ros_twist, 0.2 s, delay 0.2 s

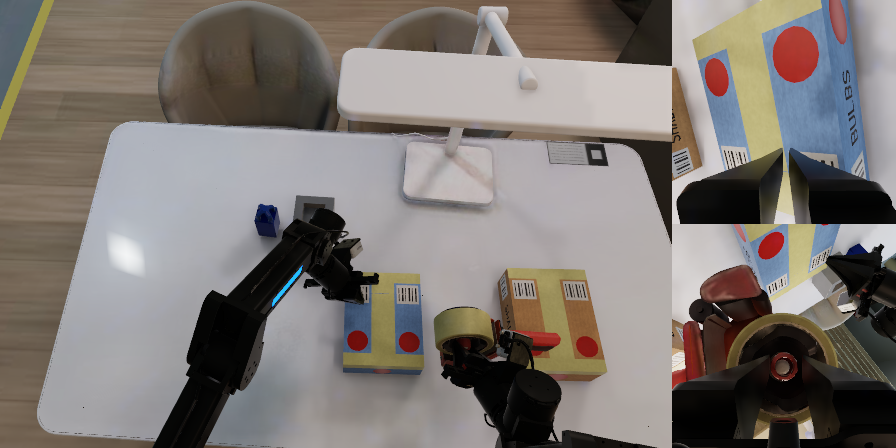R 324 -232 215, 82 28 -50, 5 83 55, 23. L 452 -57 100, -16 -55 -82, 19 80 -57, 0. Camera 67 -26 1104, 49 2 -87, 3 -100 -1

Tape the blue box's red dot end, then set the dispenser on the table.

right_twist: {linear: {x: 0.001, y: 0.002, z: 0.045}, angular: {x: 0.04, y: 0.06, z: 0.01}}
right_gripper: {position: 0.000}
left_twist: {linear: {x: -0.016, y: 0.049, z: 0.015}, angular: {x: 0.06, y: -0.06, z: 0.00}}
left_gripper: {position: 0.000}
